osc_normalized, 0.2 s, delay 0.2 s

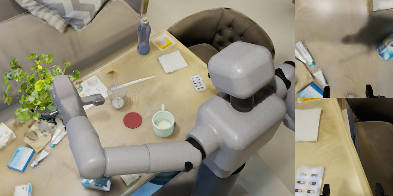R 361 -354 59, 77 -18 -61, -25 -97 -3, 70. L 437 427 225, 1 8 -100, -99 10 0, 58. Camera -311 648 1521, 44 -36 -83, -64 -77 0

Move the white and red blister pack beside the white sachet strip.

[-0.010, 0.159, -0.038, -0.015, 0.021, -0.054, -1.00, 0.000, 0.000, 0.000, 0.000, 0.000, 0.000, -0.63]
